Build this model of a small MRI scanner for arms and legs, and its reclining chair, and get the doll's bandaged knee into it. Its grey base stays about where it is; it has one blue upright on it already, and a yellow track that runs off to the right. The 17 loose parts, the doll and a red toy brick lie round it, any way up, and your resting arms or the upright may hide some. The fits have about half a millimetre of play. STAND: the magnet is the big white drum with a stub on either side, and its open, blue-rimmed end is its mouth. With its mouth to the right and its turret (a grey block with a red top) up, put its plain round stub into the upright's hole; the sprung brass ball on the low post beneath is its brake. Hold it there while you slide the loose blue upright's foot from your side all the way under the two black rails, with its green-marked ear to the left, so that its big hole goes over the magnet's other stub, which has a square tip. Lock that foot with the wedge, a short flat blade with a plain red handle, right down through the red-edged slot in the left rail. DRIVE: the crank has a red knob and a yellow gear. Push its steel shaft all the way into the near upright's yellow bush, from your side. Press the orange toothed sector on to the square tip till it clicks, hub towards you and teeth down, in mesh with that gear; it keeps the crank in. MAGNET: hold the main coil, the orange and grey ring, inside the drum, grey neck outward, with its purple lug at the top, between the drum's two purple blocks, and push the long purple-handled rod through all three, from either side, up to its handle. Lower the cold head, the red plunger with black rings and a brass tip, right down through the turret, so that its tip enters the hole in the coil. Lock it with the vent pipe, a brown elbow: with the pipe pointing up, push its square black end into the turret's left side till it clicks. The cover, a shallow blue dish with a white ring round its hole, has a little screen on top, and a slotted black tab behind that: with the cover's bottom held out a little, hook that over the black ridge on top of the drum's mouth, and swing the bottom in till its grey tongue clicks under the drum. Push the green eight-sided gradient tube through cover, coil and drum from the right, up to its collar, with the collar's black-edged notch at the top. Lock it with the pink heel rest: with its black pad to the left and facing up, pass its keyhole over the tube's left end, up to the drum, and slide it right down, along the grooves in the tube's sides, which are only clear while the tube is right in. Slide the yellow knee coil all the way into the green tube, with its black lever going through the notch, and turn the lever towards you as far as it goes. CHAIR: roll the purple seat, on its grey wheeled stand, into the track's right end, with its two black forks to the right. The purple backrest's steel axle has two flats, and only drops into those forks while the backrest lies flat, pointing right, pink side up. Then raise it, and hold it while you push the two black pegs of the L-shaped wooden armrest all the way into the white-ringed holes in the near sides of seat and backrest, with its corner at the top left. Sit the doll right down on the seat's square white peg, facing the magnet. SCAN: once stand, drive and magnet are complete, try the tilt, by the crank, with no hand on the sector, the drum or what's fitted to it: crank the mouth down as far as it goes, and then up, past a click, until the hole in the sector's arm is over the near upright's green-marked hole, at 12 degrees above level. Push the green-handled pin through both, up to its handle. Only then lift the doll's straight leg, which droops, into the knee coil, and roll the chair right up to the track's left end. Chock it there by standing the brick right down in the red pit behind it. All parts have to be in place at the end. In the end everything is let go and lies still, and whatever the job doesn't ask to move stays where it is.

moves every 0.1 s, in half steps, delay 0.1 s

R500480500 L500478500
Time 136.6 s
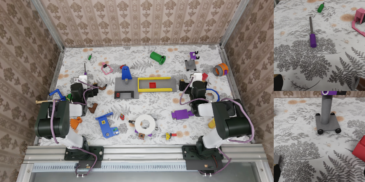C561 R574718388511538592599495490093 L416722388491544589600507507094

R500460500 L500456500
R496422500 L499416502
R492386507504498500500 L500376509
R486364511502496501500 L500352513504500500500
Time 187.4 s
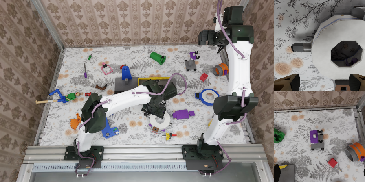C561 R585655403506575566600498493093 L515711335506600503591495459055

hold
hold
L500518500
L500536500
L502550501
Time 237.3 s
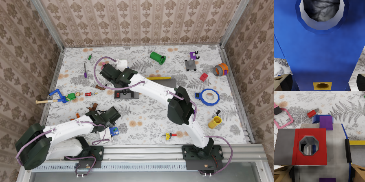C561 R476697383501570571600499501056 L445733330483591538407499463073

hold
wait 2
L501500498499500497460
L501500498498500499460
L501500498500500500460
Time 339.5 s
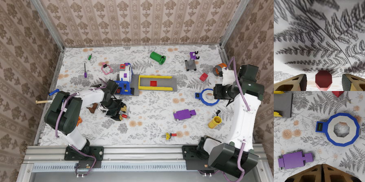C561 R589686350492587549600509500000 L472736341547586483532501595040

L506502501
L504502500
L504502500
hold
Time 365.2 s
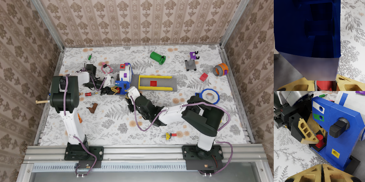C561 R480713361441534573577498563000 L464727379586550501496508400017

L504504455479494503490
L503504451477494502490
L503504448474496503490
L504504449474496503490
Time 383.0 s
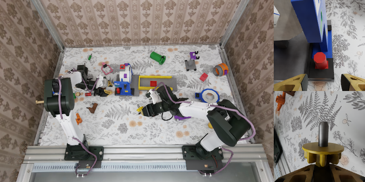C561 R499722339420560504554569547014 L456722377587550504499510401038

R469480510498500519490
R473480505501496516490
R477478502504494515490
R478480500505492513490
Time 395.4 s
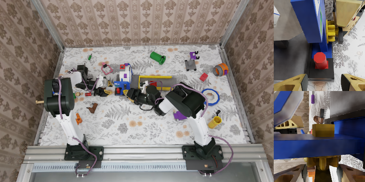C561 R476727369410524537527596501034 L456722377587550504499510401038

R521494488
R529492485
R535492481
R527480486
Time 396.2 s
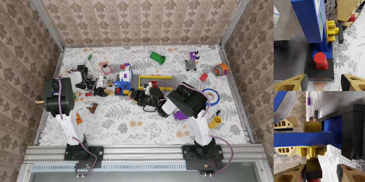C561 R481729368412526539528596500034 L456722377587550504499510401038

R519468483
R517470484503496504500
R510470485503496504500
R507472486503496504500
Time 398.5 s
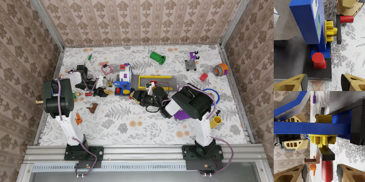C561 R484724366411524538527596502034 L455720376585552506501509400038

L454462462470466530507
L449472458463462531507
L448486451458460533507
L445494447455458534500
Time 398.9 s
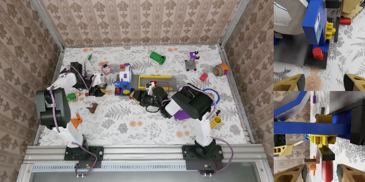C561 R484724366411524538527596502034 L450711373577563514514504401045

L444498445457458535505
L443502447457458535500
L442506446459458536500
L442508446459458536500
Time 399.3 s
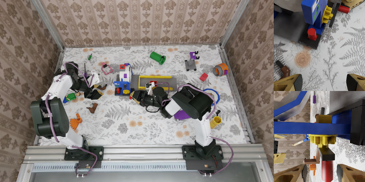C561 R484724366411524538527596502034 L443708366562577515534491406050

L442508446460458537500
L439508447460458537500
L441508448462460537500
L441508448464460538500
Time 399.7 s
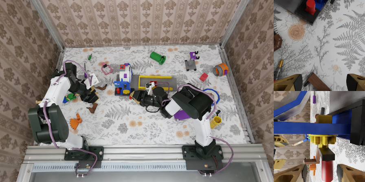C561 R484724366411524538527596502034 L437708359547588511552483416050

L440504449466460539500
L439502451468460540500
L439504451468460540500
L440506454468460540500
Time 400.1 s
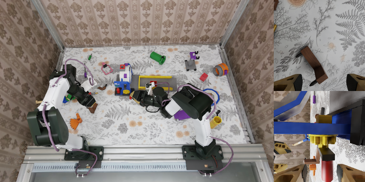C561 R484724366411524538527596502034 L431710353533594504566480428050

L438508453470460541500
L436510454470458541500
L435518451470460541500
L438524448470460541500
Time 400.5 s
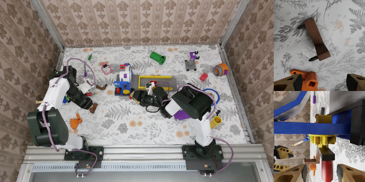C561 R484724366411524538527596502034 L424711348517598496581483443050

L450522456474470532500
L454524458475474530500
L456526462476476526500
L457528460475478526500
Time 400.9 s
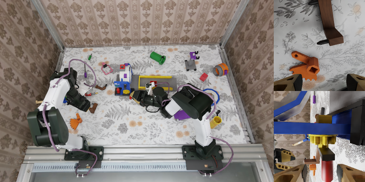C561 R484724366411524538527596502034 L419714344507599490589490456050

L462528464475480524500
L466526468477484520500
L470524470480486519500
L469522472481486517500
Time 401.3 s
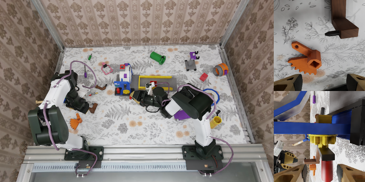C561 R484724366411524538527596501034 L416716341501599484593493464050

L470522475481488517500
L470524475481488517500
L474520476483490516500
L476516480487494514500
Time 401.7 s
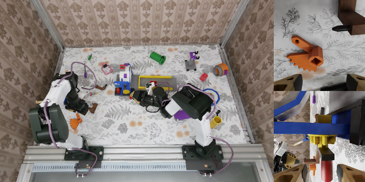C561 R484724366411524538527596501034 L415718339498598479595495469050

L478512485490496513500
L479510488490496511500
L481510489490496511500
L481510489491496509500
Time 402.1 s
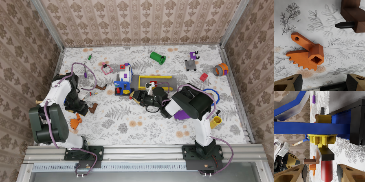C561 R484724366411524538527596501034 L414719338497598478595496470050

L485508490492498507500
L490506493493500506500
L495502497
hold
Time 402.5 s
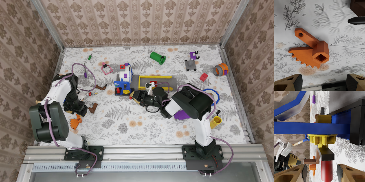C561 R484724366411524538527596501034 L412720337494597475596498471050

hold
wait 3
L500514496
L498530490500498500500
L497546488
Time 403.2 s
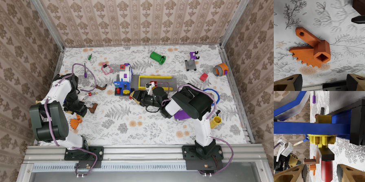C561 R484724366411524538527596501034 L412721337493596473596499471050

L494550495
L492536507508500502500
L492532512509500500500
L492528512509500500500
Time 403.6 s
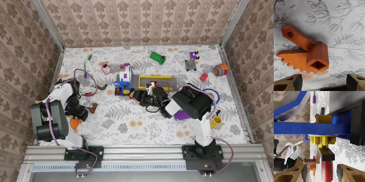C561 R484724366411524538527596501034 L412727333494595471596498472050

L494530508506500501500
L495528506506502501500
L497526507506502501500
L497524507506502501500
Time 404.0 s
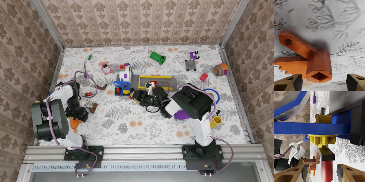C561 R484724366411524538527596501034 L411731333494596472596498473050

L495524506506502501500
L494520508504502500500
L494514508504502500500
L495510511504504500500
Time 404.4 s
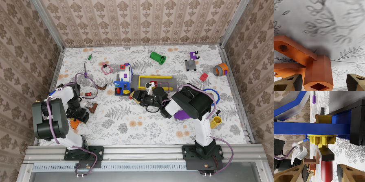C561 R484724366411524538527596501034 L411734332494596472596498473050

L496506509504504500500
L497506507504504500500
L497506505
L498504504
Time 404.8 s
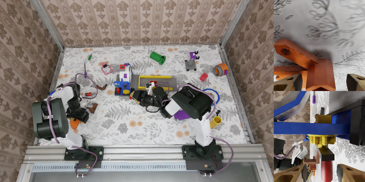C561 R484724366411524538527596501034 L411734333494596473596499473050

L498502504
hold
hold
hold
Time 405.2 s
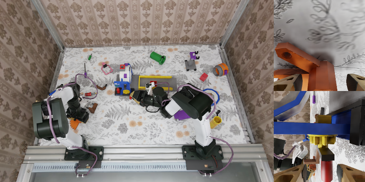C561 R484724366411524538527596501034 L411735333493596474596499472050

hold
hold
L501500498500500500460
L500500500500500500460
L500500500500500500469
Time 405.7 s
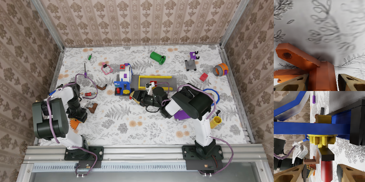C561 R484724366411524538527596501034 L410735334493596474596499472029

L500500500500500500476
L500500500500500500476
L500500500500500500476
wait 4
R520494496503504493500 L501472498
R538486494508508488500 L501444498
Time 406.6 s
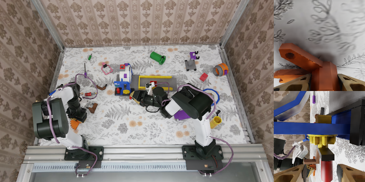C561 R484724366411525538527596501034 L410735333493596474596499472026

R565476489513514477500 L514420507512500508490
R584458487519518474500 L527402517524500516490
R572458492520518476500 L529416514524498516490
R575470491517518473500 L533422509524494516490
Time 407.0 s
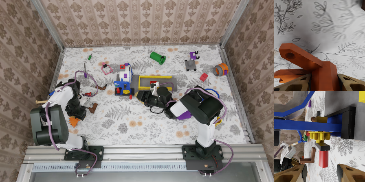C561 R492721364415530544535594505034 L412726335489598482595505470026

R584486487512518466500 L531426510527490517490
R586492483510518465500 L532430513527490517490
R590486483511518463500 L535428519536488517490
R592492479508516460500 L534430521540486514490
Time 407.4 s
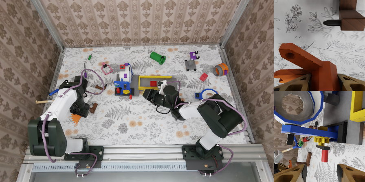C561 R503714364423535553546588509034 L418718337482598494594516470026

R585502479505514462500 L531438519537486511490
R588504478503514461500 L534438523542484509490
R592510473500514458500 L539438525548482507490
R582514472497512463500 L535446523544486505490
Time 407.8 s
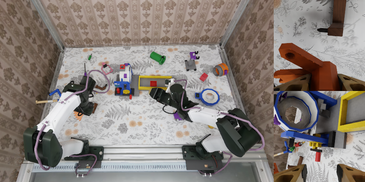C561 R514709363432542560559580511034 L424711339476597509594525475026

R586508472498512462500 L538446527548484501490
R588506473497510461500 L543448531552482498490
R580502476497510465500 L544452532549484495490
R581486479499508464500 L547454536552482489490
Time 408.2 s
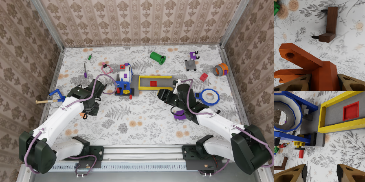C561 R526708361443552564572570507034 L431707340473593525593532481026

R583478480499506464500 L548456538553480485490
R581474483499506464500 L550460539552484485490
R584474478497504463500 L551464537552484483490
R584478473494502462500 L552468536551484480490
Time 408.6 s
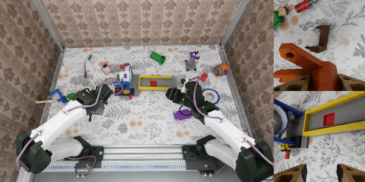C561 R538704360455559566581558504034 L438704342475588540594532490026

R590478470493502463500 L553468534551484477490
R591474468493500463500 L554466535550484473490
R588474464490496464500 L554466535551484471490
R584474462488494465500 L557466534549486470490
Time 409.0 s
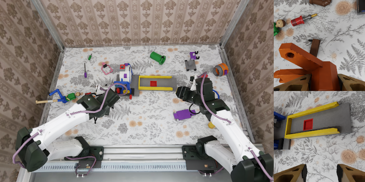C561 R553699359469568567590544498034 L445703344478582554596527498026

R555484464490490475500 L542468529541488475490
R549484461486488478500 L544466530541488471490
R552484460483486479500 L546468529541488469490
R568472464484488477500 L553468528543490465490
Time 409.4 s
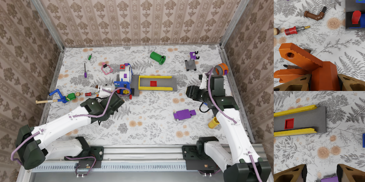C561 R565695357480574564595530495034 L451702347482575564598520504026

R543482470488488483500 L543466525536492471490
R539486465485484484500 L543464525538490467490
R541486464483484485500 L548464525540490463490
R553478468483486485500 L550468521538492463490
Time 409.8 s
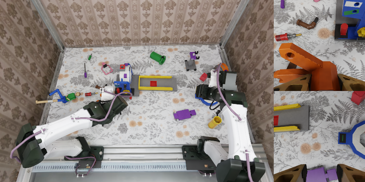C561 R576691355488580559598519494034 L456702348488568572599511507026

R533482472487486490500 L541466522533492467490
R519488469486484491500 L541464522532492464490
R515492469486484496500 L539464521533494463490
R516488475488488497500 L541468517531494464490
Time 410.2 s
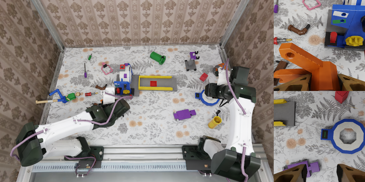C561 R586688353493584554599511495034 L460702350493561579600501509026

R513488477490490498500 L538464518529494463490
R504490478492490498500 L536460517528494465490
R496494480495490502500 L529462514523494471490
R491496482496492503500 L528464511524496469490
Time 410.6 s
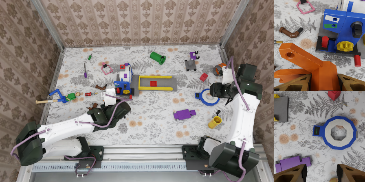C561 R590686352495586550600507497034 L464703351497556583599492509026

R485498484497494505500 L530466512524496467490
R484496488499496506500 L531470510526496464490
R485496489499496506500 L534466512528496460490
R485496489500496504500 L534460512525496461490
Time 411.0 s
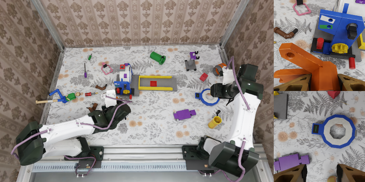C561 R590687351494587549600507499034 L465704351501552585599485508026

R489494490 L528456511523496466490
R492494494 L523454511518496471490
R494492495 L518460509516496476490
R497494496 L515462505514496480490
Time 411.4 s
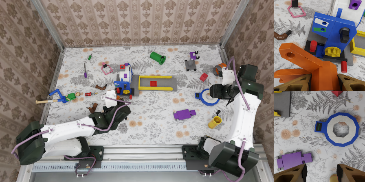C561 R589687350492587548600509500034 L467704352504548588597477508026

R498494499 L514464504513496482490
L512470503510496483490
L507476503508498488490
L505486503503498493490
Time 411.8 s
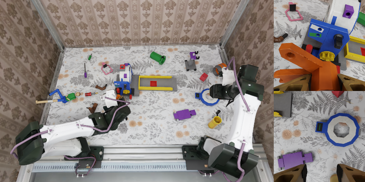C561 R589686350492587549600509500034 L469701352506544590595471508026

L504492502
hold
hold
hold
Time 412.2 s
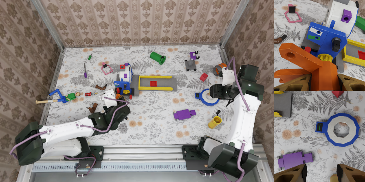C561 R589686350492587549600509500034 L469699353506542591595469508026

hold
hold
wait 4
L498504499
L498504499
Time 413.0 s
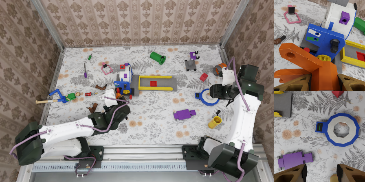C561 R589686350492587549600509500034 L469699353506542591594468508026

L509508500505502489490
L517514501511502477490
L521520501515502469490
L521526501516502466490
L521522503514502465490
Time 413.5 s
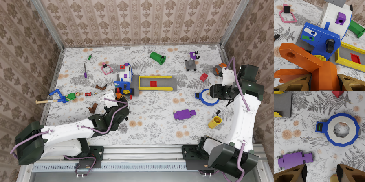C561 R589686350492587549600509500034 L471700353510537592591460506026

L519518502514502465490
L517514501514502467490
L515514501511504468490
L513514500509504471490
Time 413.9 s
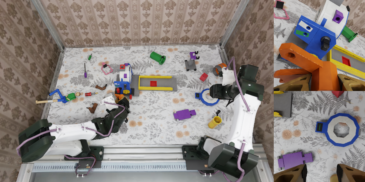C561 R589686350492587549600509500034 L473703353515529594585447503026

L512514499508504473490
L510516498506506474490
L509518495505506476490
L507516494504506478490
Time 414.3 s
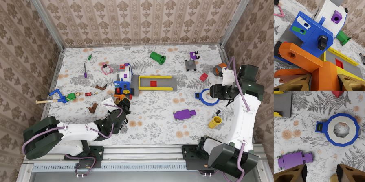C561 R589686350492587549600509500034 L475704354518523596578437500026

L509518495505506480490
L504518495504508482490
L502518496503508484490
L502514496501508483490
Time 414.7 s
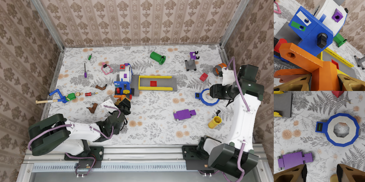C561 R589686350492587549600509500034 L475706354520520596574433499026

L504514495501506483490
L504516506502506487490
L501518516500506491490
L498514528501506494490
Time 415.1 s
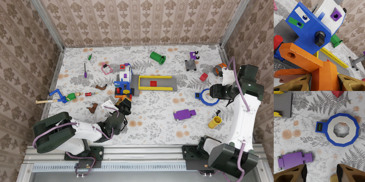C561 R589686350492587549600509500034 L476707355521517596569428498026

L498508532500506496490
L503504530502508496490
L510500520502510496490
L516496518504510497490
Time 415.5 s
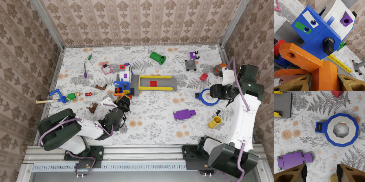C561 R589686350492587549600509500034 L474709359520518596568427500026

L514496518504510497490
L511496519503508499490
L508496520503508499490
L510496520503508499490
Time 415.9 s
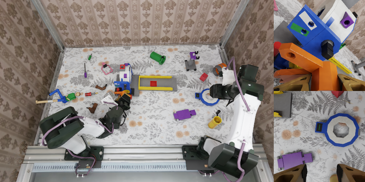C561 R589686350492587549600509500034 L475708362521518596568426499026

L509500518502508501490
L510500511502508501490
L508498506504508500490
L507500503504508500490
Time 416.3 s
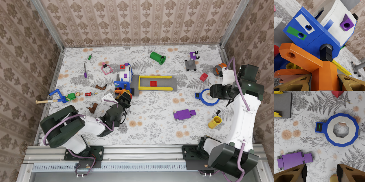C561 R589686350492587549600509500034 L476708364521518596567426499026

L505500504503506499490
L503498504503506499490
hold
hold
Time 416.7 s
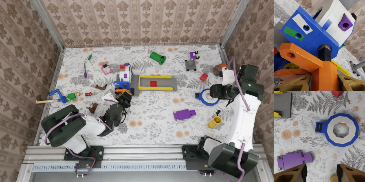C561 R589686350492587549600509500034 L476708365523517596567426497026

L501504498
L499506497
L496508498
L495506497
